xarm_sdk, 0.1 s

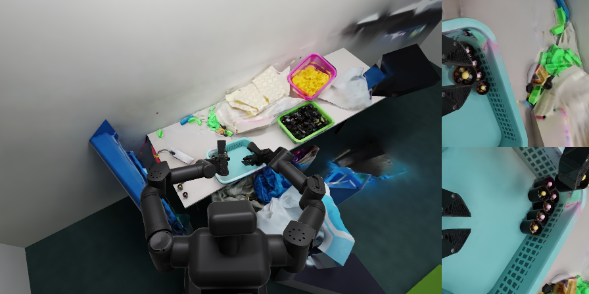R 595 -123 56, 27 55 -79, 90 -44 0, 17. L 590 29 133, 67 2 -74, 3 -100 1, 27. Camera -103 25 1388, 51 0 -86, 1 -100 0
right.set_servo_cartesian([594.7, -122.7, 56.1, 179.9, -37.9, 64.0])
right.set_gripper_position(130)
left.set_servo_cartesian([590.0, 29.0, 132.7, 179.6, -42.1, 2.1])
left.set_gripper_position(212)

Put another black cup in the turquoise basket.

right.set_servo_cartesian([594.7, -122.7, 56.0, 180.0, -37.9, 64.0])
left.set_servo_cartesian([594.0, 10.1, 121.8, 179.7, -41.9, 1.2])
left.set_gripper_position(130)
